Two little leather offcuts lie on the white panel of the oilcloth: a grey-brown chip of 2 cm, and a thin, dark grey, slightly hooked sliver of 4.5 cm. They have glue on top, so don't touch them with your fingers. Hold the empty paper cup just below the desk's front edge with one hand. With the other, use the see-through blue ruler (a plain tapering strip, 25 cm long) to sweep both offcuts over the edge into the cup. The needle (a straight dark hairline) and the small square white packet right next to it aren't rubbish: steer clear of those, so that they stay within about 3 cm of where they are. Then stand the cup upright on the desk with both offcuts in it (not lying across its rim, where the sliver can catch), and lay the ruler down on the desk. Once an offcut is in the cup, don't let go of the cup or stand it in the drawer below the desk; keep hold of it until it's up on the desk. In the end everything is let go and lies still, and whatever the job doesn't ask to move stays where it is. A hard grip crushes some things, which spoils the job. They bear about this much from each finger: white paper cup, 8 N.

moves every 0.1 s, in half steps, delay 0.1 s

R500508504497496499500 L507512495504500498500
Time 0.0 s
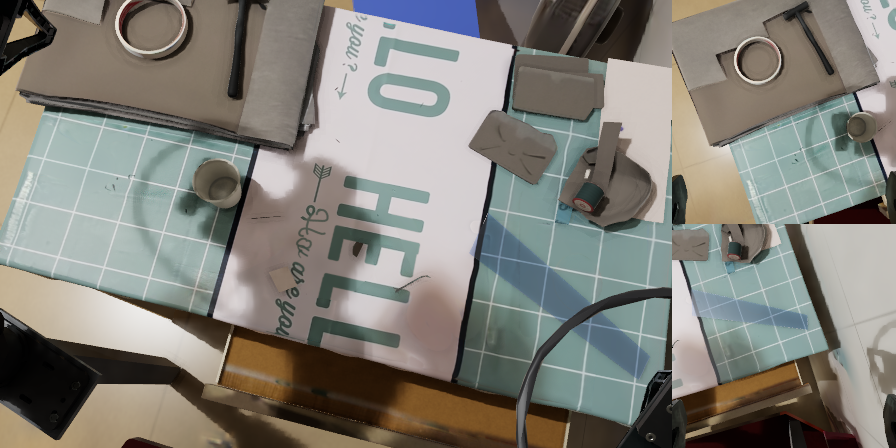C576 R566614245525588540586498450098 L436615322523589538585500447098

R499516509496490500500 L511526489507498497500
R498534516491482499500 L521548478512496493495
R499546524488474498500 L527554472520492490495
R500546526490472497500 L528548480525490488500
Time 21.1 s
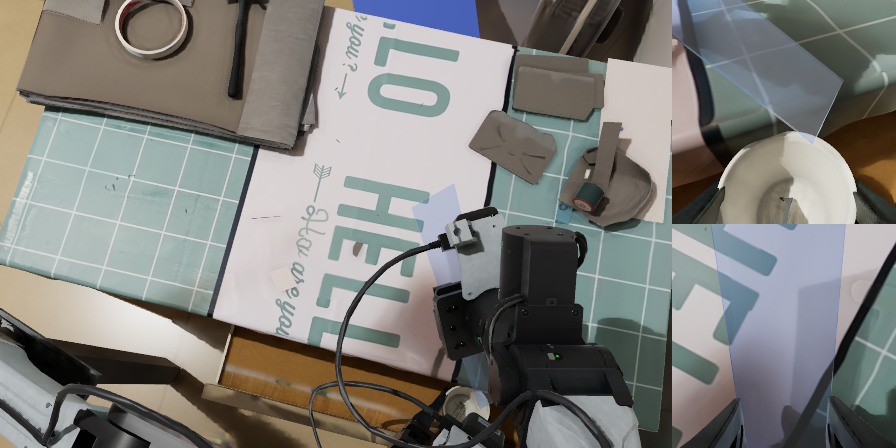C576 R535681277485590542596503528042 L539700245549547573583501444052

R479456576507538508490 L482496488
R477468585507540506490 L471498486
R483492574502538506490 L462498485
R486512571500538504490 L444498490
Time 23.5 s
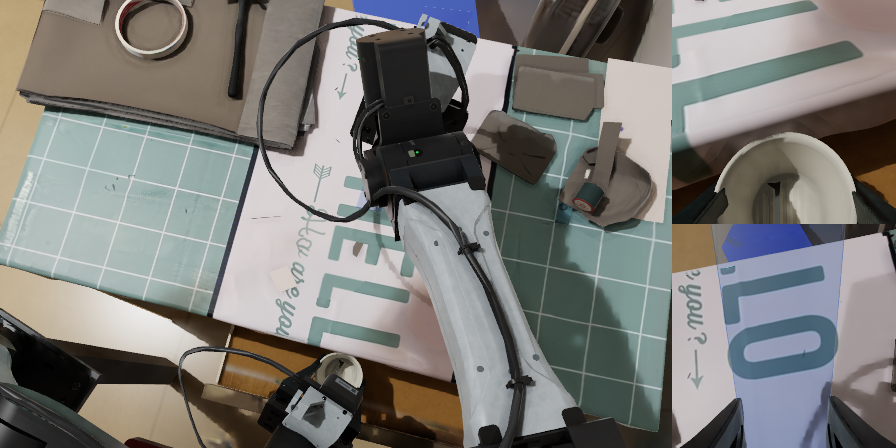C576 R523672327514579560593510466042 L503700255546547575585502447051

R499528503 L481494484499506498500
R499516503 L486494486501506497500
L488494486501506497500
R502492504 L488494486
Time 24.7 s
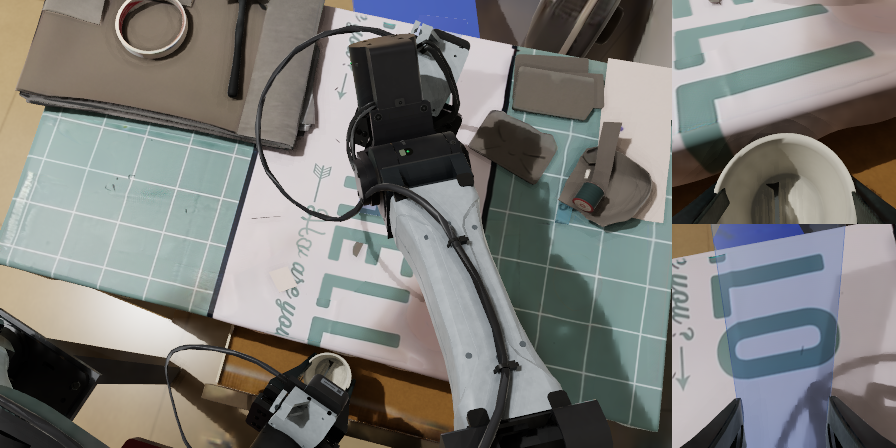C576 R523677327516579559593507465042 L500699255548545575584500445051

hold
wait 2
R497504499 L502502499
R497512497498500501490 L503502501
R492524490496500500490 L505502502
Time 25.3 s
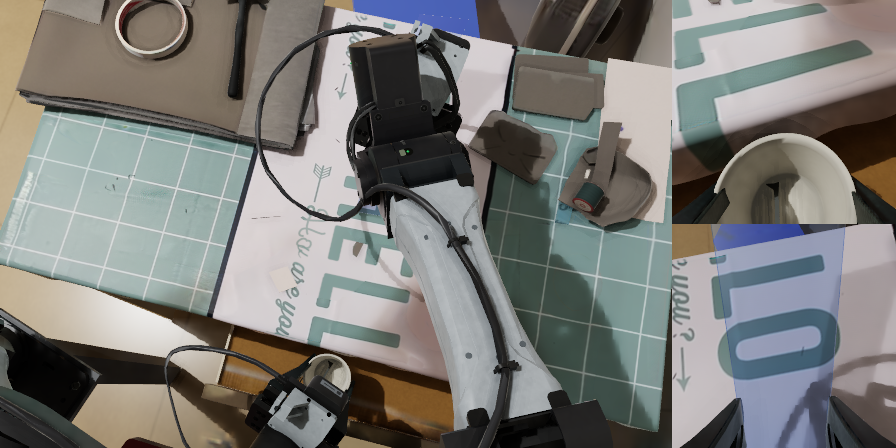C576 R523677327516579559593507465042 L500699254548546575584501445051

R488536486 L509502505
R488542475495502498490 L509502505
R487538469 L510502503
R488536455493502499490 L508504503
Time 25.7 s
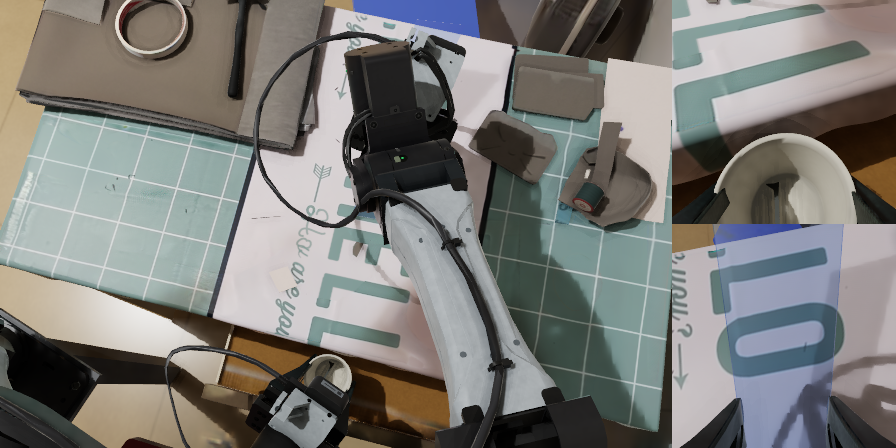C576 R522679327517579560593507464042 L500699254549545574583500445051

R486534445492500497490 L508504503
R488524444494500496490 L506504504
R492512449 L506504504
R492502454 L503504503
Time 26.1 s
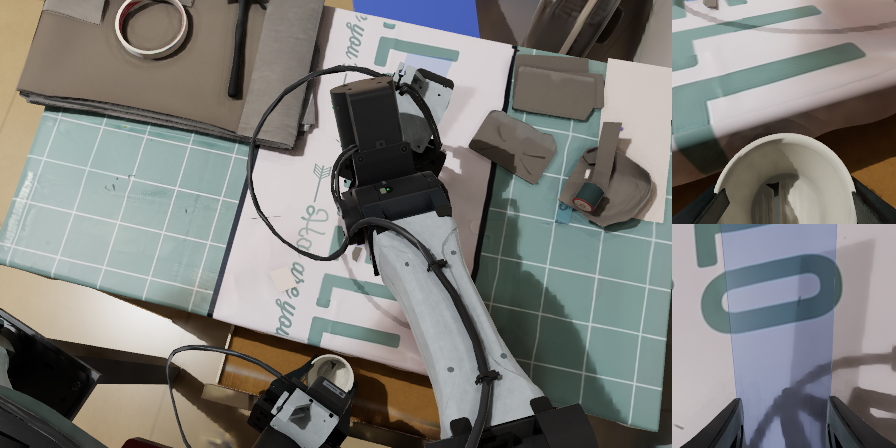C576 R520684319518580557593505464042 L501699254549545574583500445051

R493496455 L503504501
R493494455 L502504499
R493492455504502498490 L500504500
R493490455506502498490 L500504500
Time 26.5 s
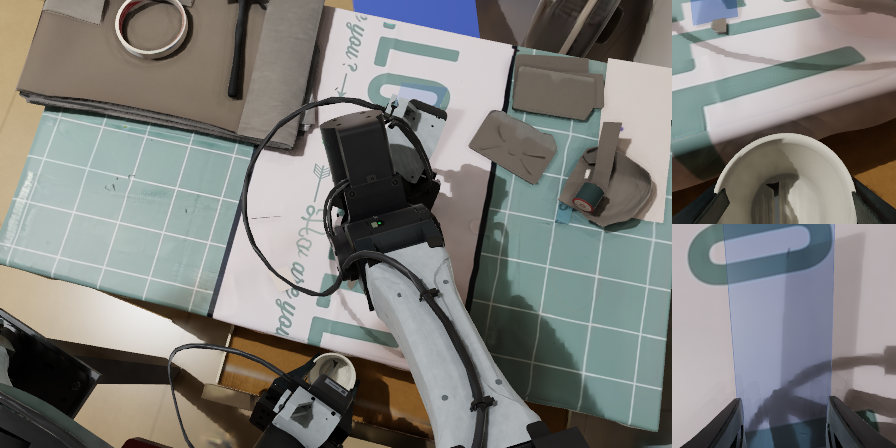C576 R518686311518581556593504464042 L502699255549545574583500445051

R492488460506502500490 L499504498
R495486472506502500490 L499504498
R496486480506502500490 L497504499
R499486481506502500490 L497504499
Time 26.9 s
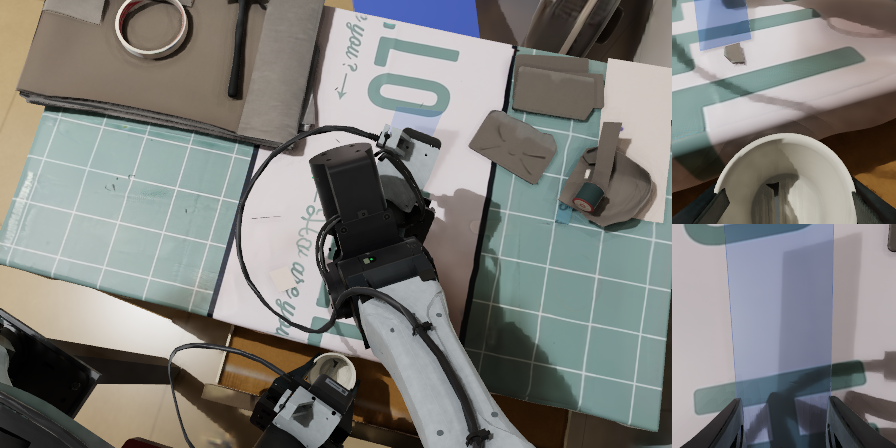C576 R517686305518580557593504464042 L502699255549545574583500445051

R498488479 L498504501
R498490479
R498490484
R498490484
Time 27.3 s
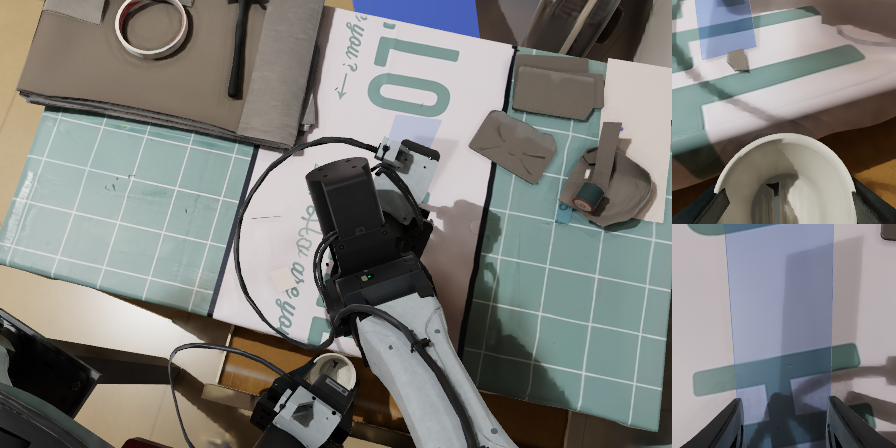C576 R517686302518579558593504464042 L502699255549546574583500445051

R499490481
R499490483
R500490489
R502490495
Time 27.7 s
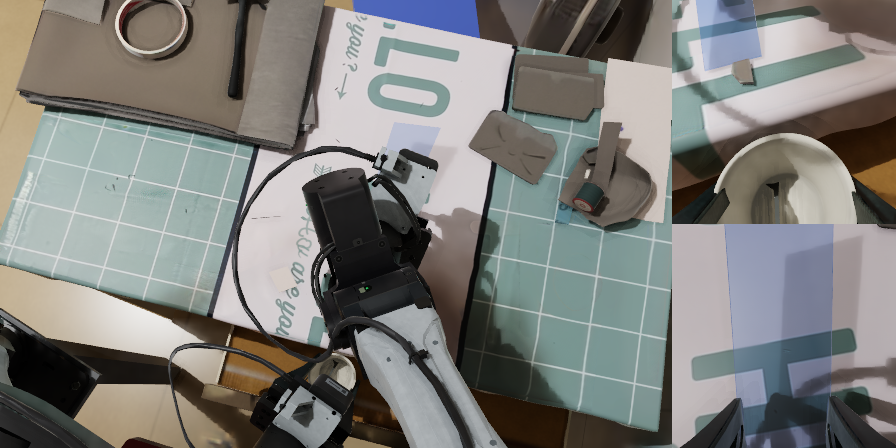C576 R516686300518579558593504464042 L502699255549546574583500445051

R501488497
R503488497
R503488497
R501490497
R500492500
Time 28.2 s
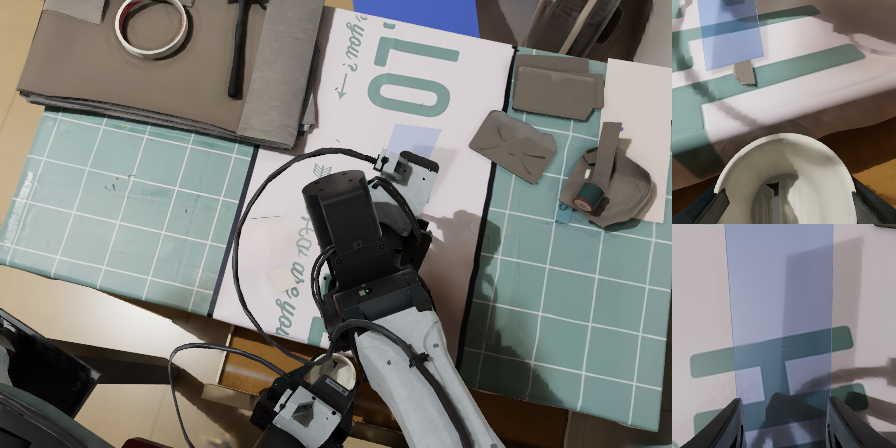C576 R516686299519579558593504464042 L502699255549546574583500445051

R500496500
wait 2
R508500503499502498490
R512500508501504497490
R519502514503508497490
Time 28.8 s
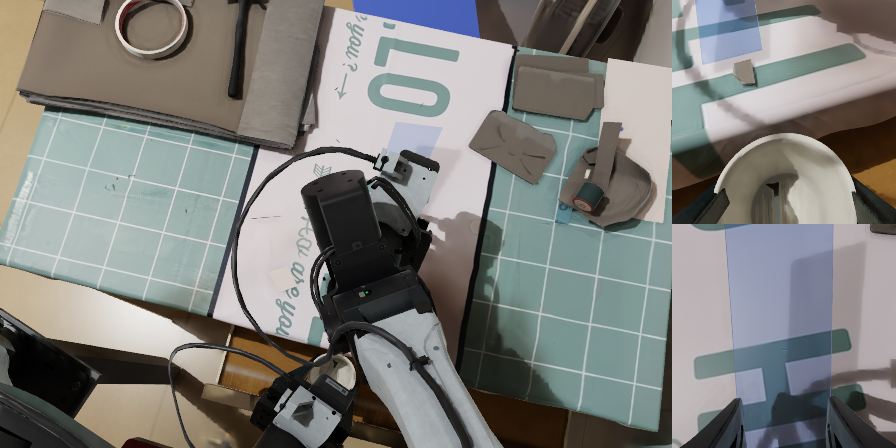C576 R516685299519578559593504464042 L502699255549546574583500445051

R524506522505508496490
R519508516507508495490
R513512510509506496490
R506516493507504497490
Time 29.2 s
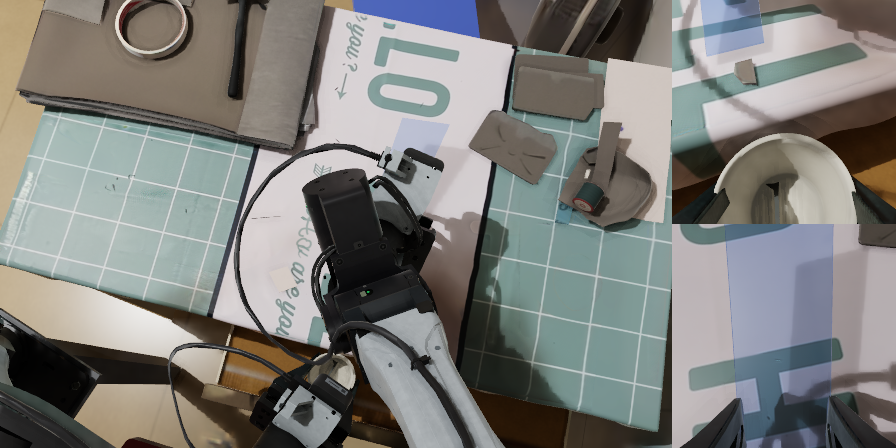C576 R518684301522576561592504462042 L501699255549546574583500445051

R503520475505502496490
R499514466
R493516457
R491514456501500497490
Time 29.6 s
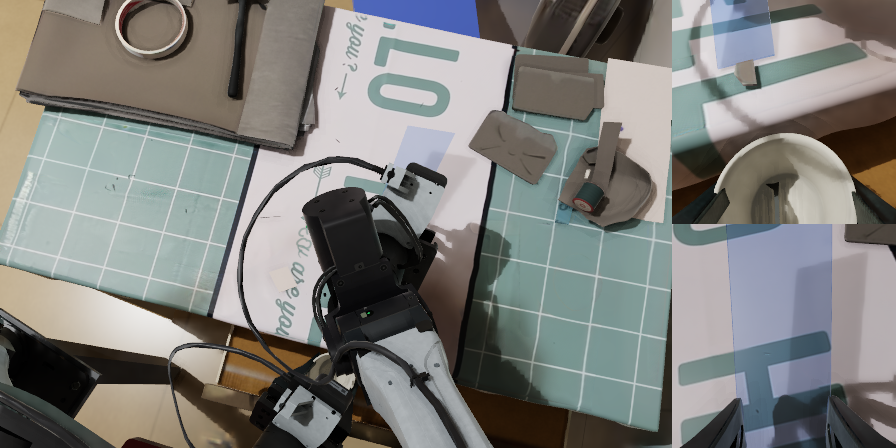C576 R518685297524574563592504460042 L501699255549546574583500445051

R491510458
R493508457
R492506460501502497490
R496506474
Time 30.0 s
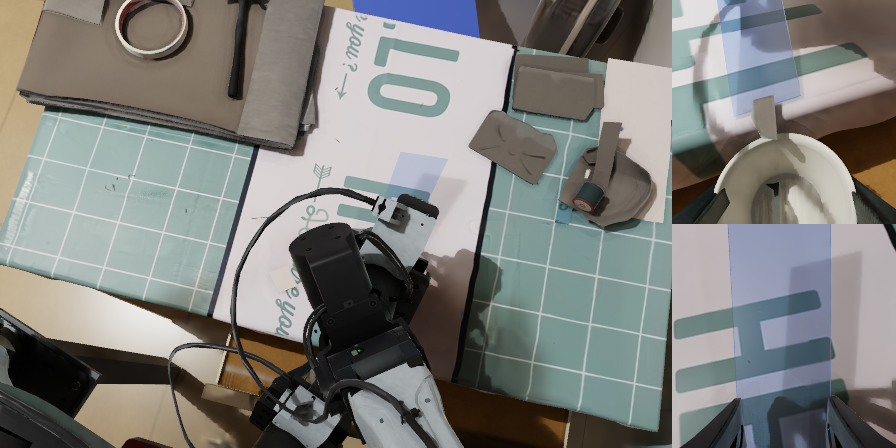C576 R517686290524573564592503461042 L501699255549546574583500445051

R497496477
R498482479
R499470483
R498464486
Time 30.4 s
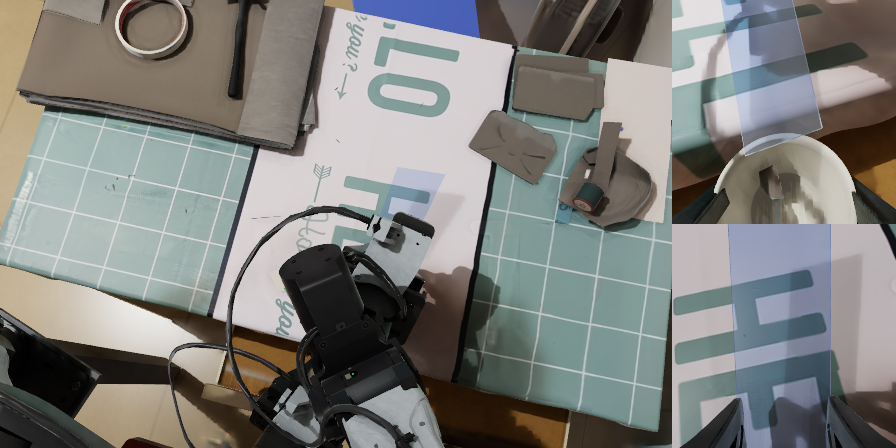C576 R515684286525572564592504461042 L501699255549546574583500445051

R504480490
R505496491
R505506496
R503508497
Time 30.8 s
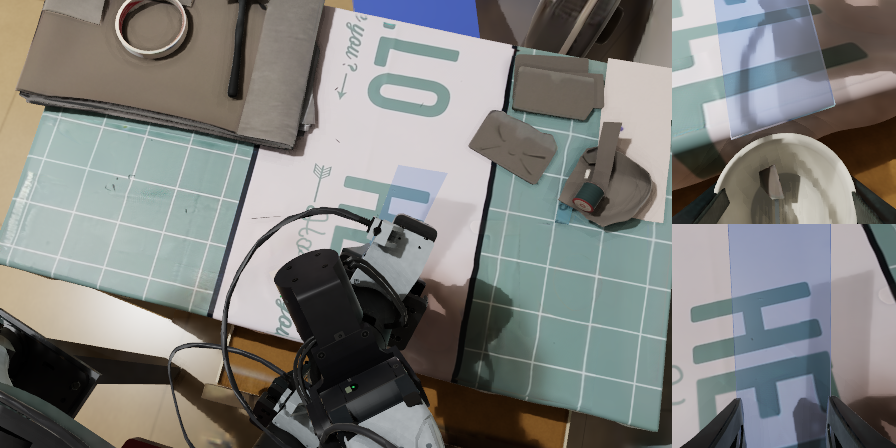C576 R515680285525572565592504460042 L501699255549546574583500445051

R502506499
R502504499
R502504499
hold
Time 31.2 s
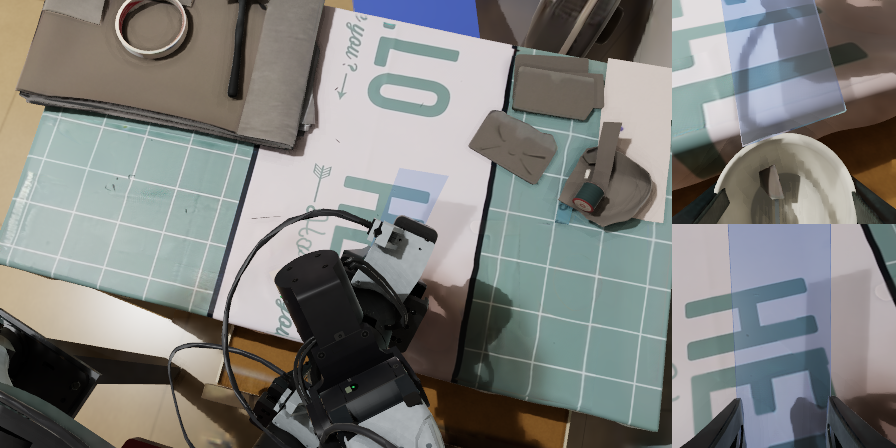C576 R516680284525572564592503460042 L501699255549546574583500445051

R500502504
R500502504
R500502504
R501504502
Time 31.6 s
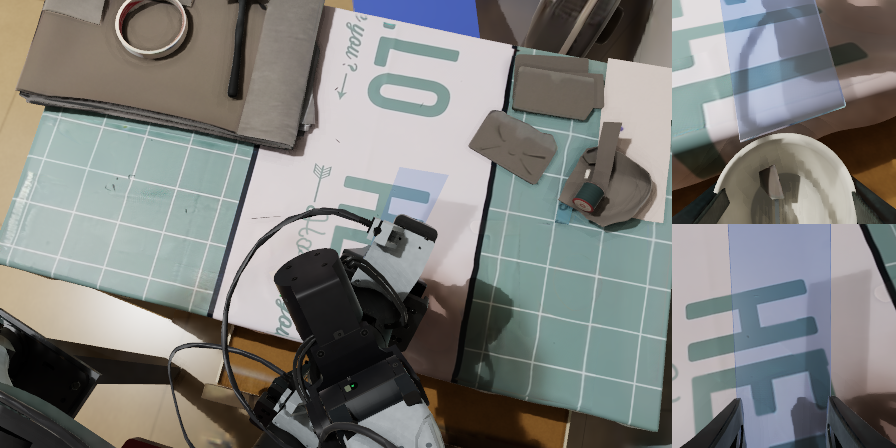C576 R516680284525572564592503460042 L501699255549546574583500445051

R500506500
R502506499
R502508499
R502506499
R500504500
hold
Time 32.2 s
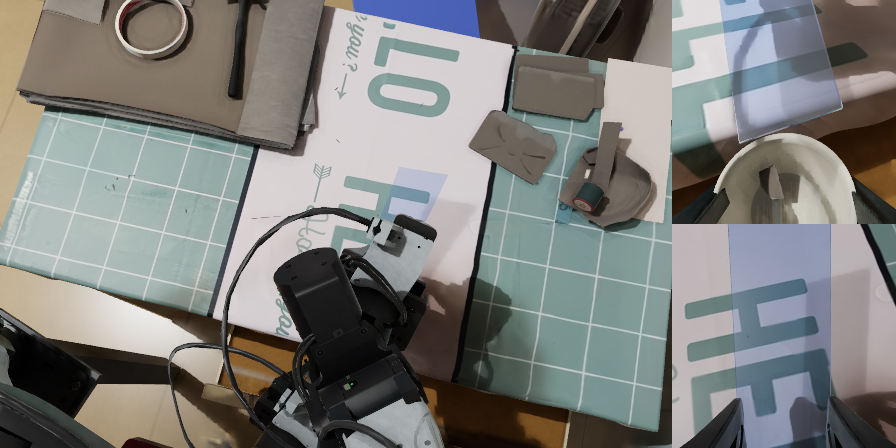C576 R516680284525572564592503460042 L501699255549546574583500445051

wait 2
R509496511500494500490 L501500497
R517492525500490500490 L500498496
R532490541497476499490 L500498494
R543486552494462500490 L498496490
R547490537491448499490 L498494486
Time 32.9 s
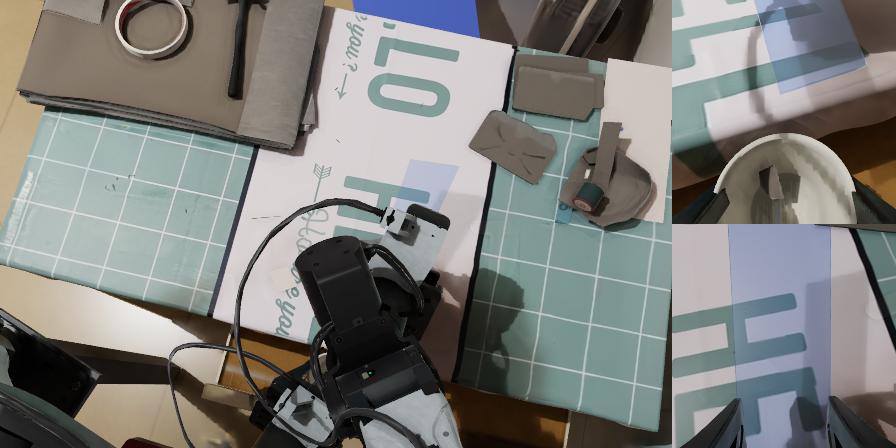C576 R521680287525573563593501463042 L501700255549546574583500445051

R542494517489438500490 L499492483
R533498497490432502490 L503478481
R531496481492428501490 L503466481
R531490474494426502490 L504438483
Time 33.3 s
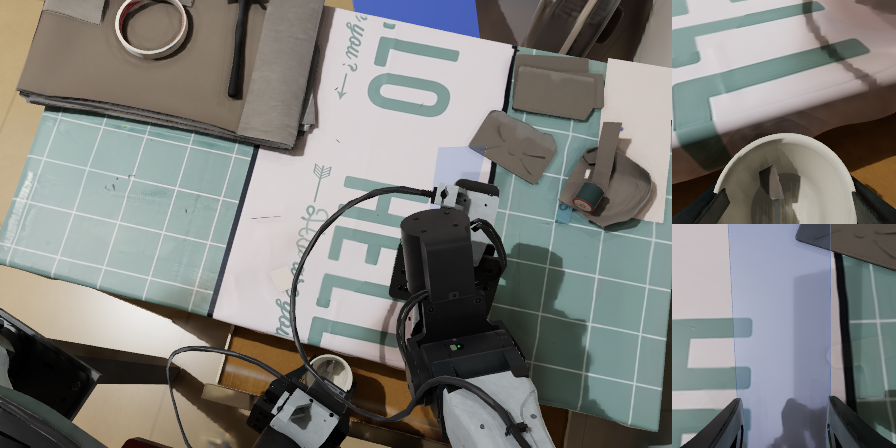C576 R533682290513579560598497482042 L500699254548546575584502445051

R529488475497426503490 L507410484
R528488473495424504490 L514390492498502494500
R526494468493424503490 L518388501497502493500
R524496464491424504490 L518416529
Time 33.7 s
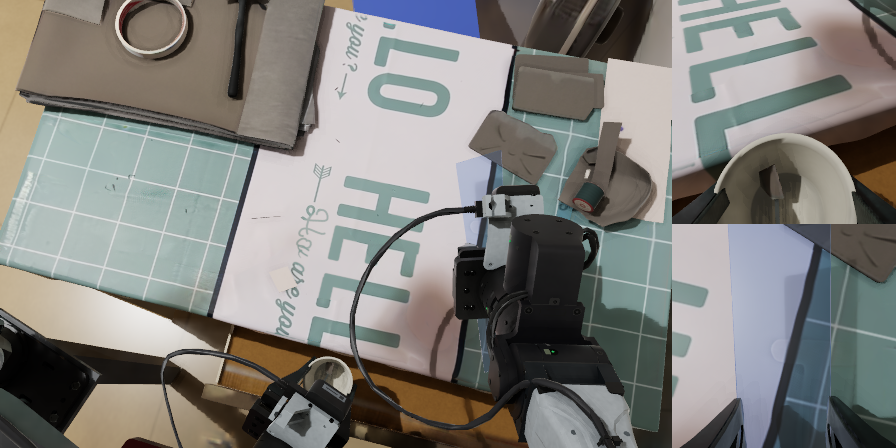C576 R545683287498582557600497509042 L501690253548546574584501445051

R523492471493426505490 L521442552
R512500476496434506490 L522468575
R498516475494446507490 L527480571
R484522472493456509490 L533480549497508497500
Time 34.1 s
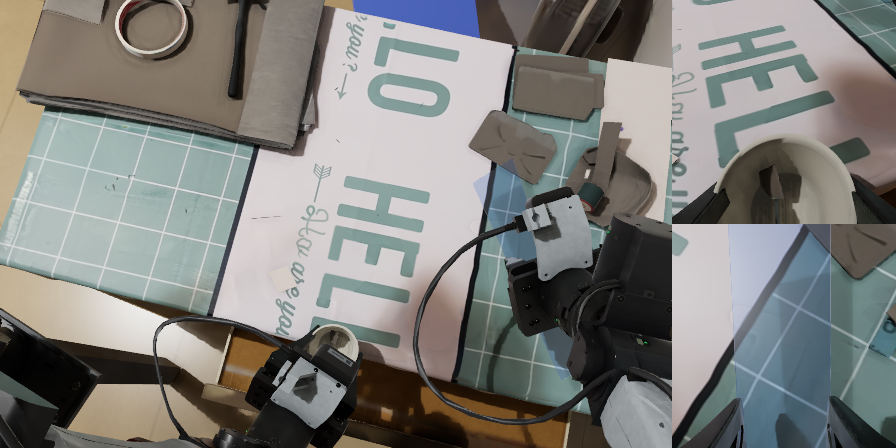C576 R555682284485584552594496534042 L502683264545546576585503447051

R475522480496468510490 L541480531495510493500
R474516489500476511490 L541478522496510491500
R478514494502484510490 L536480520495508489500
R481510495504488509490 L529482514496506491500
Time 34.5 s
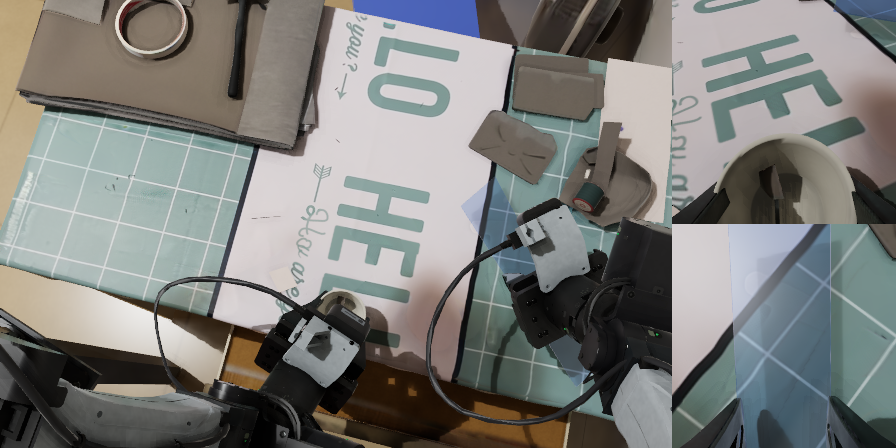C576 R554687282479586546589497545042 L504684272545547576584505447051

R481510497504490509490 L524488505496506491500
R481512497505492511490 L522494500496506491500
R481518495503492512490 L517500499497506493500
R479516491503492512490 L514502498497504493500
